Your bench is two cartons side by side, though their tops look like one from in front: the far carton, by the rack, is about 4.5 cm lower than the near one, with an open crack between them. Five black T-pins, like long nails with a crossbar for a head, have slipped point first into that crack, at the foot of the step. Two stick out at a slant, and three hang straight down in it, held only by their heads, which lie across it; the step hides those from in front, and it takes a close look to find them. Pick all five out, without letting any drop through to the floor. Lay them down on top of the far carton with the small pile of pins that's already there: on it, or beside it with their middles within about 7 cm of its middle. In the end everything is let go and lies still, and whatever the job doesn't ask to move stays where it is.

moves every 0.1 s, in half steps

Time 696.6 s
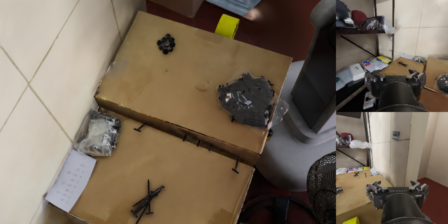C566 R501692442426525438435499576102e636701521 L570697288406529484483499599102e717700340

L498500502e500498496
L494500503498504498500e501494486
L489498509494508496500e500488472
L483498511490512495500e499482458
L479500514489516493500e498476446
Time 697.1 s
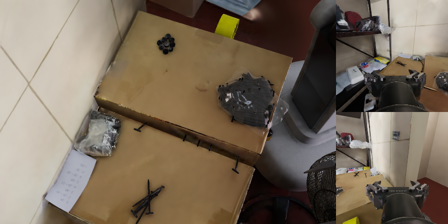C566 R501692442426525438435499576102e636701521 L567697290406531489490505599102e717698334

L474504520487520491500e495468433
L470504524483522489500e492460423
L470506526481524486500e489452415
L467508529479528486500e481442408
L467510531477530484500e474434404
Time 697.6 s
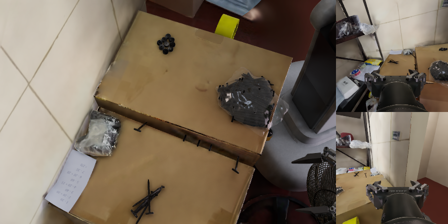C566 R501692442426525438435499576102e636701521 L560697296408539502511519598102e715688315

L469514534475532482500e466424401
L469518536472534480500e456416402
L471522536472534480500e446408405
L473522536470536479500e437400413
L479528534468536475500e426394420
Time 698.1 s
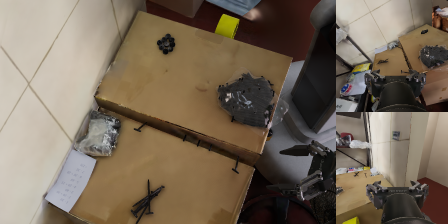C566 R501692442426525438435499576102e636701521 L552702307421559518548539579102e700662289

L481530533468536475500e416388429
L484528529466536475500e409384440
L488532525466536475500e399382454
L486528521464536475500e392384467
L491530513462534473500e389382483
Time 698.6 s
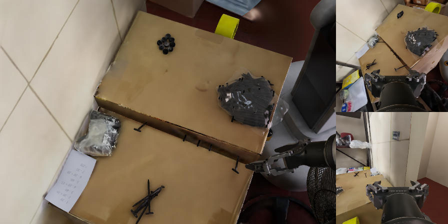C566 R501692442426525438435499576102e636701521 L548709315444581518578544544102e676633277

L491526511462534475500e386386497
L495524508464532475500e389394511
L496522502464532475500e390398525
L492518499464530477500e391404537
L492514495464528479500e394414547
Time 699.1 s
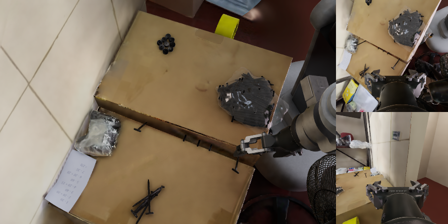C566 R501692442426525438435499576102e636701521 L547714317467594502594533505102e647606282

L494512496464528479500e401424556
L492508495465526481500e407432561
L490506495467524483500e414442565
L493502493469522483500e422450566
L493500493473518486500e430458567
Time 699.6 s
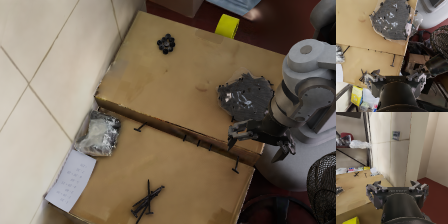C566 R501692442426525438435499576102e636701521 L545716316480596480596515476102e624591297

L488498495475516488500e441466563
L490498495477514488500e449474558
L490498497481514490500e458480549
L492498497487510493500e471486540
L494498498490506495500e480490528
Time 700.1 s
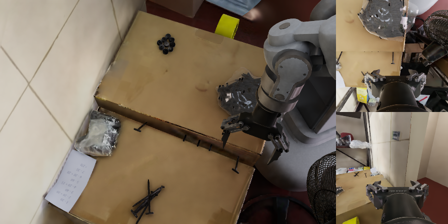C566 R501692442426525438435499576102e636701521 L543715316485593466593502464102e613585310

L496498498494504498500e489494517
Le496498506
hold
hold
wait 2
L500520500500500500460
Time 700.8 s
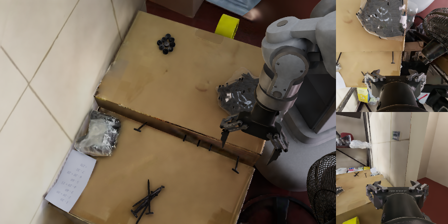C566 R501692442426525438435499576102e636701521 L542715316485592465593501462097e611585312

L500540502500500500460
L502552504500500500460
L500550506500500500460
L500550506500500500460
L500550504498500500473
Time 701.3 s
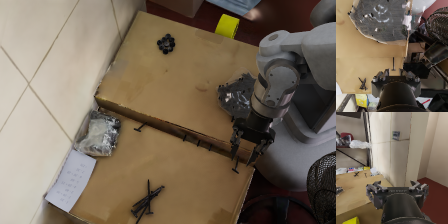C566 R501692442426525438435499576102e636701521 L542727317485592464593501463029e605591311

L500548500498500500488
L498544498
L497538492
L495534490
L495520494500500500477
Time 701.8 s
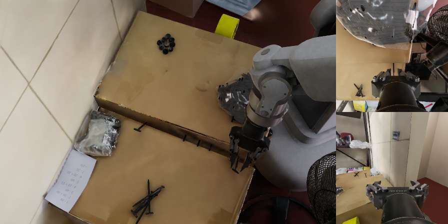C566 R501692442426525438435499576102e636701521 L542736316485592464593500462022e599597311

L498506498500500500477
L498500500500500500487
hold
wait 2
L497486494
L493474485
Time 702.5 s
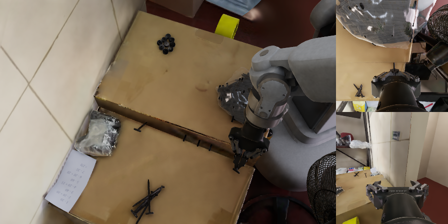C566 R501692442426525438435499576102e636701521 L541736315485592464593500462003e600596311

L486458475
L487452467
L490466477
L497488490
hold
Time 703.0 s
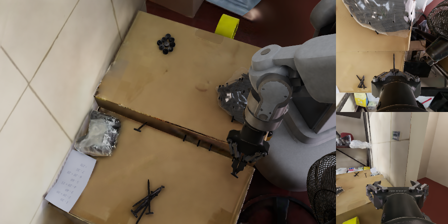C566 R501692442426525438435499576102e636701521 L539729310485592464593500462003e604593310

hold
L475502488516500501497
L448502478530498504498
L450496472520496506497
L450496474518496505497
L440500477524498504497
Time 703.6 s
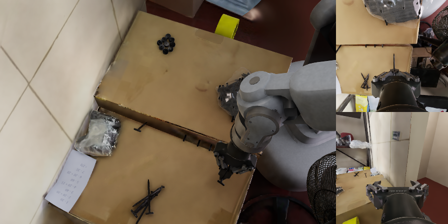C566 R501692442426525438435499576102e636701521 L531729308484597480592507463003e608596303

L438496467522496506497
L434494469522498506498
L430496470528498506497
L437496467524496506497
L437496463522496506497
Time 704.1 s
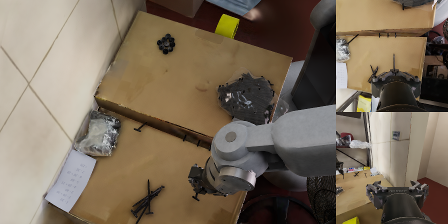C566 R501692442426525438435499576102e636701521 L515730300481598504592519467003e606608297

L430494468526498506497
L437496463522496506497
L437504463520494506498
L438510471520496504497
L450510472516498503497
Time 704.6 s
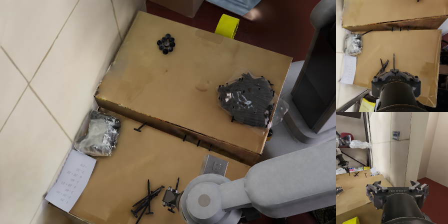C566 R501692442426525438435499576102e636701521 L502731295479595522592527472003e599621296

L470516477506498504498
L483524489
L494530502
L496526502
L496512500e502520494
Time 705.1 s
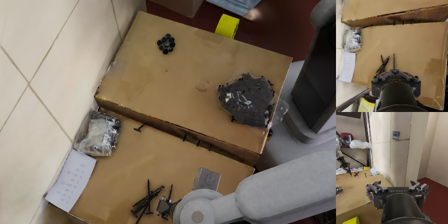C566 R501692442426525438435499576102e636701521 L499737292477594524592529474003e596628297

L496510500e502520494
L494510502
L496514498
L494512500
L492512503
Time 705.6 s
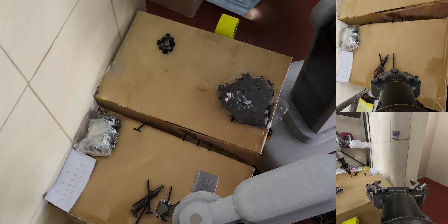C566 R501692442426525438435499576102e636701521 L498740292477594524592529474003e596632297

L494510503
L498508504500500500514
L500508504500500498511
L502508504500500498508
L506512502
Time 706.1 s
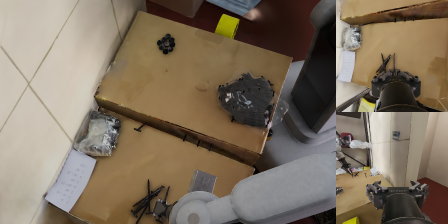C566 R501692442426525438435499576102e636701521 L497740292476594524592530474012e595632298

L506512502
L506512502
L506512502
L506512502
L506512502
L506512502
L506512502
L506512502
L506512502
L506512502
L506512502
L508484501488502499500
L508456499476504502500
L491440531474508504510
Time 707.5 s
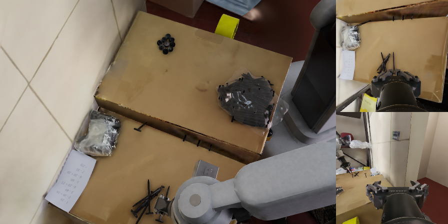C566 R501692442426525438435499576102e636701521 L497734291476596513591527470014e596625298

L477444560474508504509
L471468580476508502507
L470482578480508500500
L473492566482506501500
L471490562482506503500
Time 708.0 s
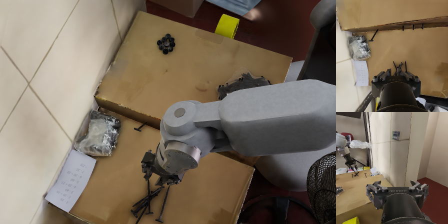C566 R501692442426525438435499576102e636701521 L490728306474597497589522461021e591615307

L469488564480506502500
L469488564482506501500
L469488566482504503500e468506544
L467486562480504504500e470512542
L470490570484506503500
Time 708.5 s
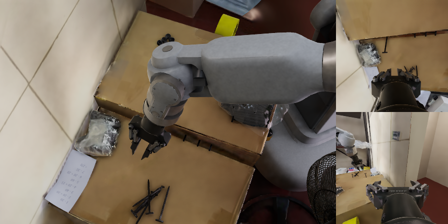C566 R501692442426525438435499576102e636701521 L482724322471593479587516453021e583614320

L480498573486504501500
L487498561488502501500
L493502556492502501500e484520519
L495502536494502502500e492526497
L505508533
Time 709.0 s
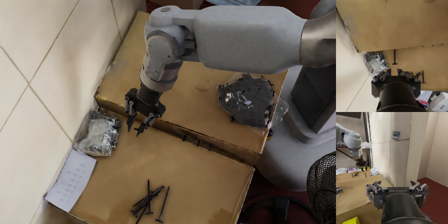C566 R501692442426525438435499576102e636701521 L479724334470591471586512450021e578617327

L508508529
L508506527
L508506527e499522488
L506504521e499526482
L508508521
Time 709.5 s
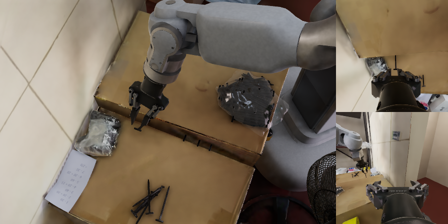C566 R501692442426525438435499576102e636701521 L481725339470591471586512450021e578621326

L505504518
L505504516
L505504516e499522490
L503504512e499522488
L501504508
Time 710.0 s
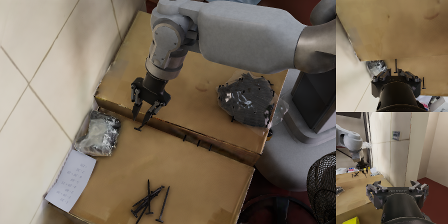C566 R501692442426525438435499576102e636701521 L482726342470591471586512450021e577623325

hold
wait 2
L504508500502498502500
L510516497502496502500
L510526495
L502528496500498500500e499532486
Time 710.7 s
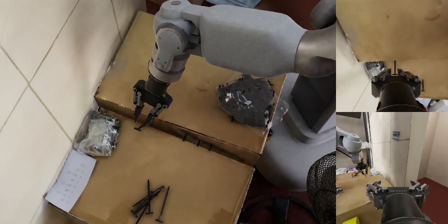C566 R501692442426525438435499576102e636701521 L483729342469591471586514451021e578625323

L497528492e499538488
L495528494
L494514496502500500478
L496504500502500500478
L498500500500500500487
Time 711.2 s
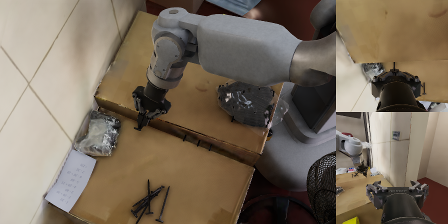C566 R501692442426525438435499576102e636701521 L482733341470591472587514452003e577630322

hold
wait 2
L497488494
L493474485
L488456475
L487446467e514488479
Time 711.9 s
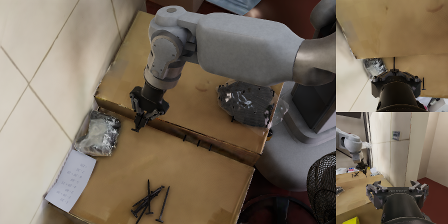C566 R501692442426525438435499576102e636701521 L481728337470591471586513451003e578628321

L492464477e509498483
L497488494
hold
hold
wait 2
L512500475512496501497
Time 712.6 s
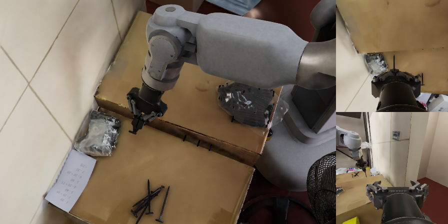C566 R501692442426525438435499576102e636701521 L480725335470591471587514452003e579628320

L526500448522490500497
L530498430522488500497
L527496444520492500497
L528496448522492500497
L529496434522490500497
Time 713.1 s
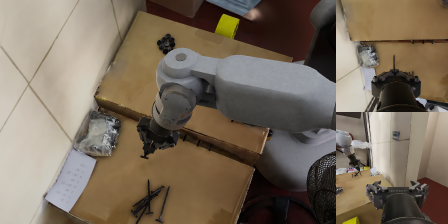C566 R501692442426525438435499576102e636701521 L487725322472595487590521462003e590629304

L520498453514492501497
L520500457514494499497
L526500454520494500497
L530496424522488500497
L520498449514490499497
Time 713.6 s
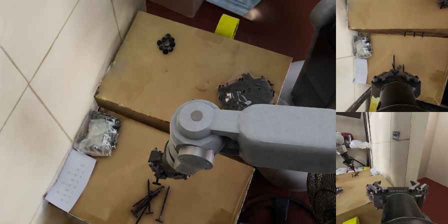C566 R501692442426525438435499576102e636701521 L494724306473596501593526473003e601631292

L520498455514492499497
L526498450520492500497
L533498418520488500497
L521498445514492501497
L515516463510494501497
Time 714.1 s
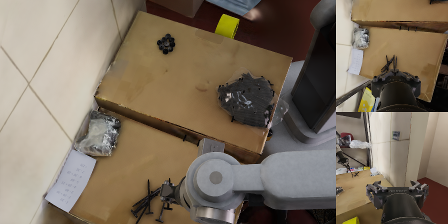C566 R501692442426525438435499576102e636701521 L500724295473595514594529482003e608634287

L515532469510494499497
L515534465508494499497
L506530478504496500497e500502500
L499528492e494498503
L498530494
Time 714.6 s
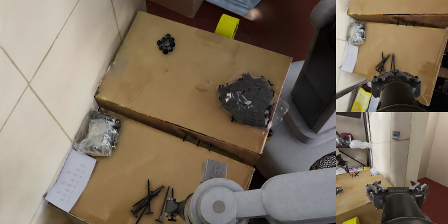C566 R501692442426525438435499576102e636701521 L502732290473595517595529486003e609637286

L498524498
L498520496
L497516494
L495514494
L497516494e489492507
